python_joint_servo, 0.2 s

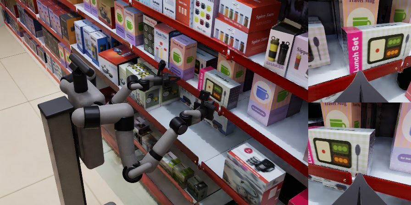R joints 8 25 34 -143 39 46 -21, 564 -280 111, 95 31 -1, 31 -95 0, 0. L joints 2 3 -26 -144 1 51 3, 564 -6 110, 92 -40 -1, -40 -92 0, 0. Torso joints 638. Base. Camera -444 -1293 1072, 46 69 -56, 83 -55 0
right.servo_j([0.135, 0.443, 0.590, -2.495, 0.681, 0.795, -0.370])
right.gripper.move(0.000)
left.servo_j([0.037, 0.047, -0.451, -2.519, 0.012, 0.895, 0.046])
left.gripper.move(0.000)
torso.move(0.638)
base.move(0.000, 0.000, 0.000)

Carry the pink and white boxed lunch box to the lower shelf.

right.servo_j([0.124, 0.443, 0.567, -2.474, 0.675, 0.787, -0.370])
left.servo_j([0.032, 0.044, -0.444, -2.498, 0.012, 0.881, 0.034])
